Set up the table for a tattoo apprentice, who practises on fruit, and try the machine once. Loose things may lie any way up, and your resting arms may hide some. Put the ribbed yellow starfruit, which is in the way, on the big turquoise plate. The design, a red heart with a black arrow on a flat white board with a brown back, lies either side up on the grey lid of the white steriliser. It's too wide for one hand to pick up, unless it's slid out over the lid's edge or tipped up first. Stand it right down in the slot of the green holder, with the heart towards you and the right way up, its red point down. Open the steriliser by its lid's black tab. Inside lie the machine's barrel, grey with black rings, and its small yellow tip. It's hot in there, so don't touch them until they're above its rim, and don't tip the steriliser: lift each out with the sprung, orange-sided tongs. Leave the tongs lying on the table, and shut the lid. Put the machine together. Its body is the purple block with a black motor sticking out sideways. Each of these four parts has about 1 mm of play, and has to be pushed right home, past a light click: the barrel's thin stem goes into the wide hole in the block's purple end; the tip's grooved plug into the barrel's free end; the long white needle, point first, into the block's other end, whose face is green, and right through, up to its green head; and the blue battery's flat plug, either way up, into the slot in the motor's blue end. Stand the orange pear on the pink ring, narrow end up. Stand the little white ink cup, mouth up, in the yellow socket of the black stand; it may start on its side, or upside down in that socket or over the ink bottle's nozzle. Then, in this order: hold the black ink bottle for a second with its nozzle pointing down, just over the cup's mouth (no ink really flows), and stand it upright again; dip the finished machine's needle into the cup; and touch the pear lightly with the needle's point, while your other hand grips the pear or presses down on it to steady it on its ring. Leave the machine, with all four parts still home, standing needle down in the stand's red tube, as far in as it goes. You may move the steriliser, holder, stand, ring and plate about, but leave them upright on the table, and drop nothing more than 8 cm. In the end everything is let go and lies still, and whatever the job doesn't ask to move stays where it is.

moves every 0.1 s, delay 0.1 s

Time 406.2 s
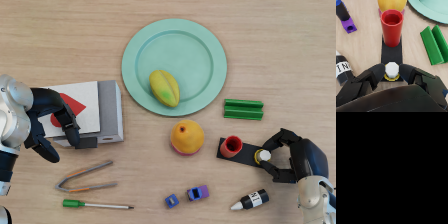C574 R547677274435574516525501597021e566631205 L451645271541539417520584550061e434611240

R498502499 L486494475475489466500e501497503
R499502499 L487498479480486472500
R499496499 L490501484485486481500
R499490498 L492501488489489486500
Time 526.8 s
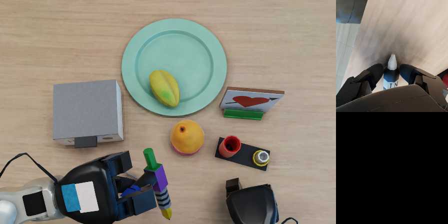C574 R536682250518598508456501590024e566629199 L488632254560575527580444478023e429621213

R500482499
R499473501
R499479502
R498488502
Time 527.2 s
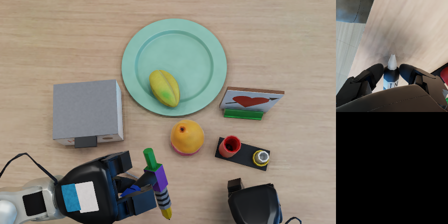C574 R536677249518598506456502590024e567628200 L488632254560575527580444478023e429621213

R500495502
R500496501
R500497501
R500497502
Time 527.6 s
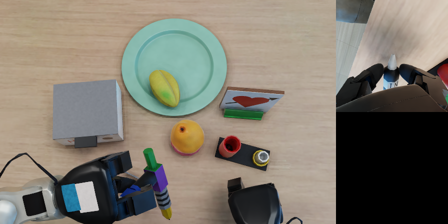C574 R536676249517598506456502590024e568628199 L488632254560575527580444478023e429621213

R500498501
hold
hold
hold
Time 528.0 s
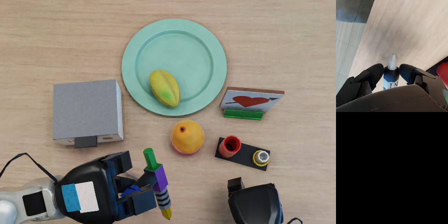C574 R536675250517598507456501590024e568627199 L488632254560575527580444478023e429621213

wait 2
R508492518515494492490
R515484536530487484490
R521479547540483478490
R521477550543483478490
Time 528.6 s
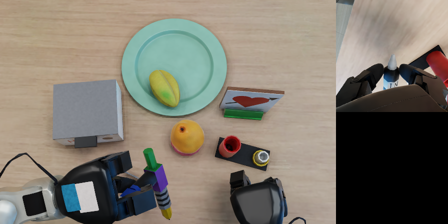C574 R539671257527592530447488584024e569627201 L488632254560575527580444478023e429621213

R519479544541481477490
R517481539540479476490
R511485526535474474490e502500523
R508489517530472473490e503498523
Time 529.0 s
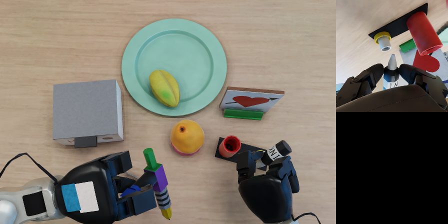C574 R544662273533554577421471555024e570628206 L488632254560575527580444478023e429621213

R505494508526470471490
R505496505525470471490
R506506505519478477490
R507517505512487485490
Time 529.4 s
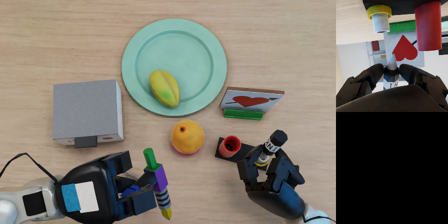C574 R542659275509517598401490511024e570628213 L488632254560575527580444478023e429621213

R508515505505497493490
R511507505502502496490
R509500504501503499490
R507499505501503500490
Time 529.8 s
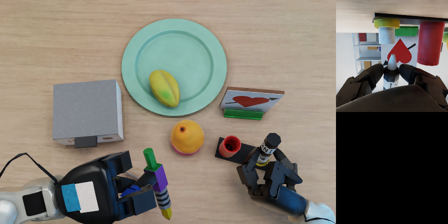C574 R542663275501509600400499501024e565631216 L488632254560575527580444478023e429621213

R506499505501503500490
R505499505500503500490
R504499503
R502499502
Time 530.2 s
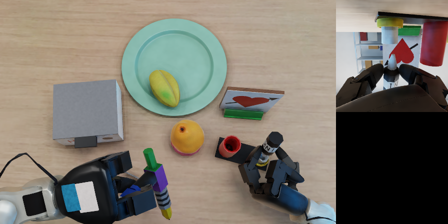C574 R543663276502509600400499502024e565631216 L488632254560575527580444478023e429621213

hold
hold
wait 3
R500504498
R500507496
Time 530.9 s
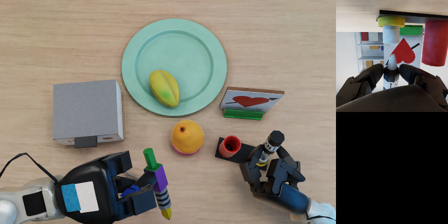C574 R544663276503509600400499503024e565631216 L488632254560575527580444478023e429621213

R501506497
R502503499
hold
hold
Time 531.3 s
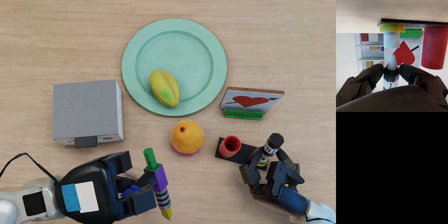C574 R544664275503509600400500503024e563632216 L488632254560575527580444478023e429621213

hold
hold
hold
hold
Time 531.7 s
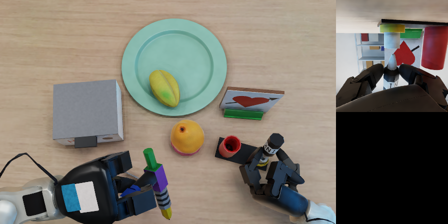C574 R544664275503509600400499503024e564632216 L488632254560575527580444478023e429621213

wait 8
R498491497492501506490
R496481493485502511490
R487486484473500519490
R480496480465501527490
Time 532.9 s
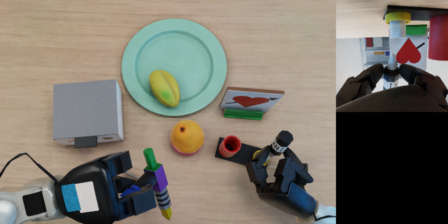C574 R546661275506520598401493508024e570627214 L488632254560575527580444478023e429621213

R482502480460503529490
R486503481458505530490
R486503480458504530490
R486503479459504530490
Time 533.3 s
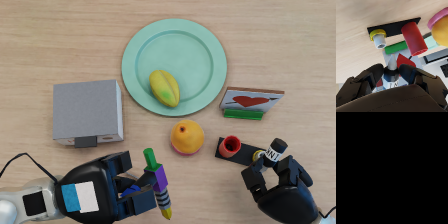C574 R541661268496561579408466522024e579617211 L488632254560575527580444478023e429621213

R487502480460504529490
R487502480459504529490
R488501480459504530490
R488500480459505530490
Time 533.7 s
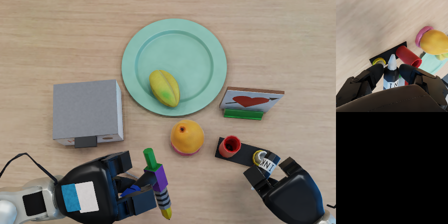C574 R538663261474586544426453547024e582610212 L488632254560575527580444478023e429621213

R488499481460505530490
R489499481460505530490
R490499482460505529490
R491499482460504529490
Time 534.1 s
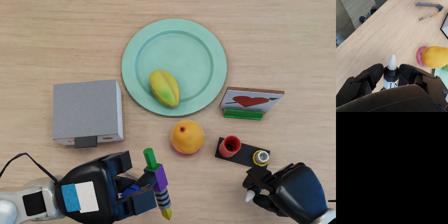C574 R534664255444583505447459574024e583607213 L488632254560575527580444478023e429621213

R491499481460504529490
R491499481460505530490
R493503484465505526490
R495508487469504523490
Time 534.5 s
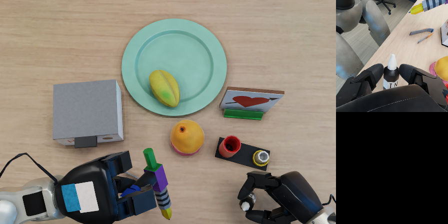C574 R530664248418553476462483591024e582611214 L488632254560575527580444478023e429621213

R499514492482502514490
R502518497492502506490
R503515498
R503510499
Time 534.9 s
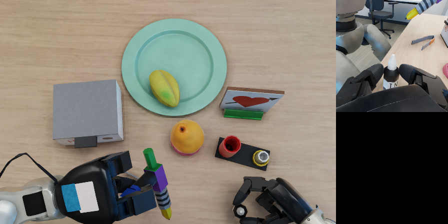C574 R528669245410532470468497595024e578618214 L488632254560575527580444478023e429621213

R502504499
R501501499
R502501498500499499529
R502501498500499499529
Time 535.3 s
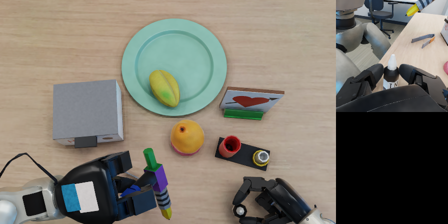C574 R528671246410532470468496595025e576620214 L488632254560575527580444478023e429621213

R501501498500499499522
R501500498500499500515
R501500499500499500511
R501500499500499500508
